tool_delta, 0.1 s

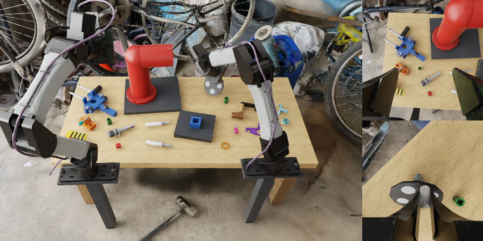R 175 909 1049, 51 61 61, 73 7 -68, 15. L -285 632 838, -5 54 84, 100 0 6, 87. Camera 1402, 0 75 66, 100 0 0

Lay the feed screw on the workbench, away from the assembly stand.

R491504505500498503485 L500500500
